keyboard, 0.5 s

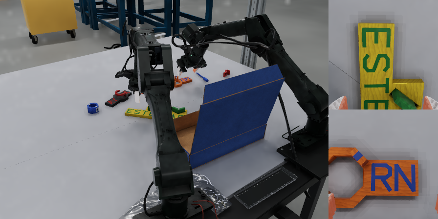R 105 563 1289, -28 86 42, 85 2 53, 83. L -95 542 1015, -10 99 10, 22 -7 97, 61. Camera 625, 0 51 86, 100 0 0

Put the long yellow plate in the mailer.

L> f2 s1
